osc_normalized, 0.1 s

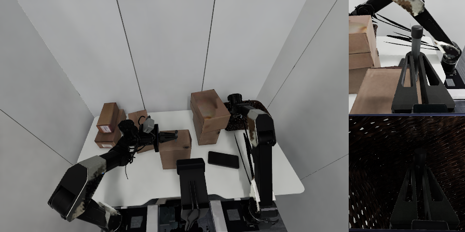R 536 -368 54, 56 -25 -79, -41 -91 -1, 11. L 233 30 292, 1 -100 -1, -100 -1 0, 9. Camera -106 36 799, 66 -2 -75, -6 -100 -3

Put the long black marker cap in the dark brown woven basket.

[0.000, -0.004, -0.011, 0.000, 0.000, 0.000, 1.00, 0.001, -0.002, -0.003, 0.000, 0.000, 0.000, 1.00]
